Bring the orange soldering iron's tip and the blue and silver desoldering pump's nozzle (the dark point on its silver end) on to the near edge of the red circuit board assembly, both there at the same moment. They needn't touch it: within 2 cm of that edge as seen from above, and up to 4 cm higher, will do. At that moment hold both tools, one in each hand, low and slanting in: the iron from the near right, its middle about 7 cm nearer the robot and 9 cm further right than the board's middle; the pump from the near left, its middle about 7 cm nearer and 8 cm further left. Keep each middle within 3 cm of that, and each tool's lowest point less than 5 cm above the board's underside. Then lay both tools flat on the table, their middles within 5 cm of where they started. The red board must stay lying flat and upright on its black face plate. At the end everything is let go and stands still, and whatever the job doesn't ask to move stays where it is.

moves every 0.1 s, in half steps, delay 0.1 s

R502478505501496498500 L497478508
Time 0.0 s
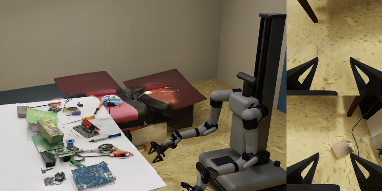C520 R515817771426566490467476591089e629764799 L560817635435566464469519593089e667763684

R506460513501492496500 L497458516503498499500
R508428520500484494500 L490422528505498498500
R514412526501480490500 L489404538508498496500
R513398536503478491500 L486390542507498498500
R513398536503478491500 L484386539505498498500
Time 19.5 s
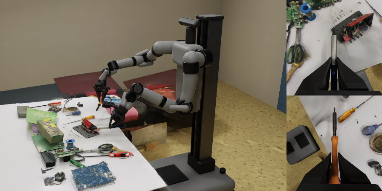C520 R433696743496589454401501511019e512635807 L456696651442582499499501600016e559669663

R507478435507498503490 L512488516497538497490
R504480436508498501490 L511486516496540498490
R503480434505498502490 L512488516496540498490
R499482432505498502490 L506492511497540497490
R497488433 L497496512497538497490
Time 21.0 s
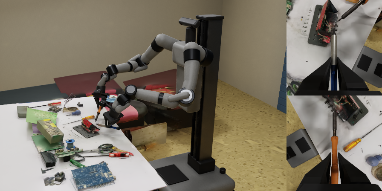C520 R435696712496593462400499508019e500639788 L452698657462586533566500575016e556646637

R493500490 L483500503498512499490
R494498493 L485496504499508502490
R495496498 L492494503
R496496498 L498498505
R496496500 L498498504
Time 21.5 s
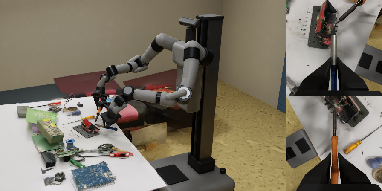C520 R434696710496593462400500508019e499639786 L450699657465587535570500572016e553644637

R496496500 L498498504
R496496500 L498498504
R496496498
hold
hold
hold
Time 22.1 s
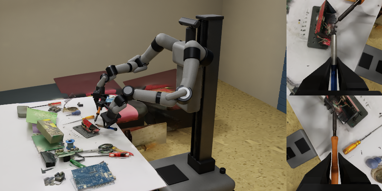C520 R434696710496593463400499509019e499639787 L450699657465587535570500571016e553644637

hold
R502496510 L509494500500492500490
R505492518 L519490497501484503490
R510488533 L534482502503474503490
R510484546 L552490492502464501490
R508488561499500497490 L548492491501462503490
R508492565496500498490 L537494495503464503490
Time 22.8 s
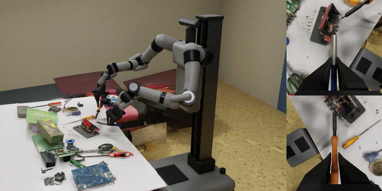C520 R434693717495593463400498509019e501637792 L455694657455585527555503583016e559650637

R504498570494500499490 L524498491503462503490
R502504569492498499490 L510500493505462504490
R498510569492500499490 L497502492505462504490
R495512566494500499490 L489502484503462503490
R492514562492498499490 L487502485502462505490
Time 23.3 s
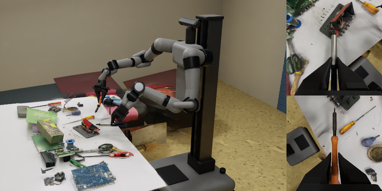C520 R433692733494590457401498511019e508636803 L458694654446583511525503597016e562662648

R491516564492500499490 L485504485502462505490
R491516566492502499490 L489508484503460503490
R495518557492500499490 L490510483504460502490
R496526549493498497490 L490508483503462503490
R498530543495498498490 L489508484505462504490
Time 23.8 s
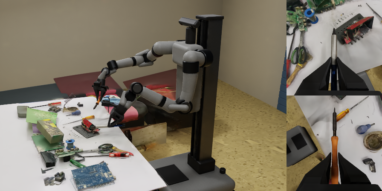C520 R429696748492587451401498512019e513636808 L454694649441580492492504600016e557669666

R497530531 L488510484505462504490
R498528523494500499490 L488510484503462503490
R501528513 L490524487503466503490
R501528507 L492538488504470502490
R501518503 L501534494503482499490
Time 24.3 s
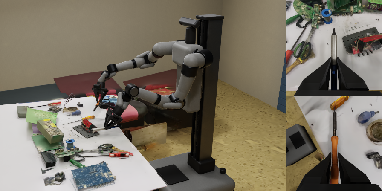C520 R427703756492585449401498513019e515638808 L450696644442577475462501592016e550670683

R503512497 L505530498503490499490
R502506496 L504528495500494500490
R499504497 L504530495
R501506498 L509532495502496496490
R502502496 L507524494
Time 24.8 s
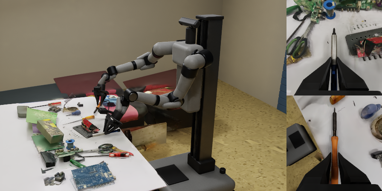C520 R427707757493585449401499513019e515640807 L449703644443577472456500590016e549669689

R502502496 L506518496
R502504496 L506520496501496498490e498498519
R502504496 L508522497e498496519
R502502496 L505522502
L504514502
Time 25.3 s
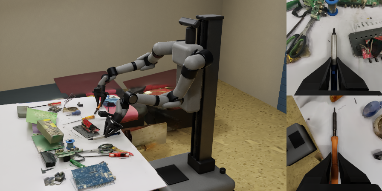C520 R428709757493585449401499513019e515641807 L449706643444578470454501589016e548669691

L504510500
L504506500
L504506500
L504506500
L504506500
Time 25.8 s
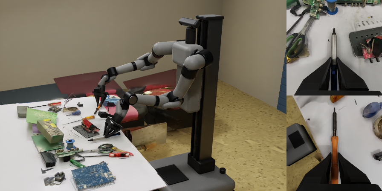C520 R428709756493585448401499512019e515641807 L449707643444578471454501589016e548669691

L504506502
L504504502
hold
hold
hold
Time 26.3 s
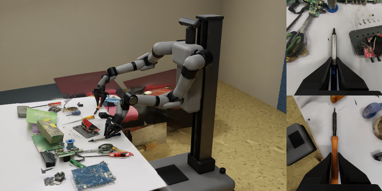C520 R428709756493585448401499512019e515641807 L450708643445578471454500589016e549669691

hold
R500500500498500499516 L500498500500500500516
R500500500498500499516 L500498500500500500516
R500498500500500500514 L500498500500500500515
hold
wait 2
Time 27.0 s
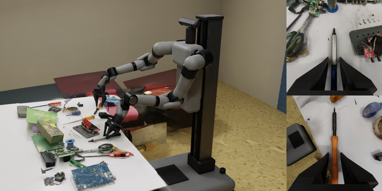C520 R427709756493585448401499512033e515641807 L450708643445578471454500589031e549669691

hold
R500486500 L500486500
R500474500 L500474500
R502452501 L500450500
R499438506 L499434502
R501424512 L497410501
R507418514 L504402502
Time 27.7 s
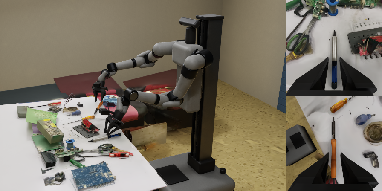C520 R427698756492584447401498512033e515637809 L451701644446579472453499588031e548669691

R507426518 L507408505
R510438517 L507420503
R512474512 L505456502
R509498504 L501478498
R509508500 L501494498
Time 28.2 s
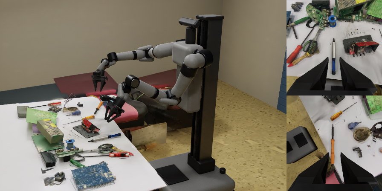C520 R426682759491585448401497512033e516629814 L452684645444578472454499589031e545667689

R507506499 L501496498
R504502500 L503496499
R504502500 L503496499
L500496500
L500496500
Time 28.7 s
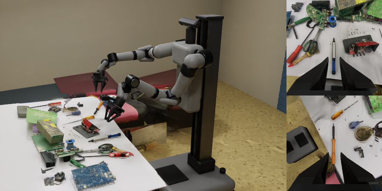C520 R427683759492585448401498512033e516629814 L452684645445578472454499589031e545667689

hold
hold
hold
hold
hold
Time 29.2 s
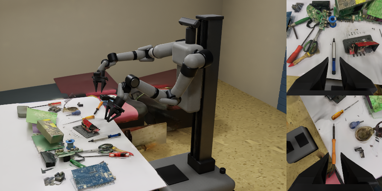C520 R427684759492585448401498512033e516629814 L452683645445578472454499589031e545667689

hold
hold
hold
hold
hold
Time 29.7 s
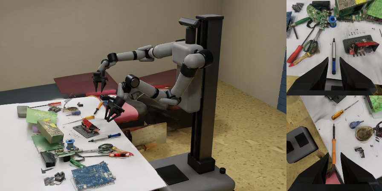C520 R427684759492585448401498512033e516629814 L452683645445578472454499589031e545667689

done
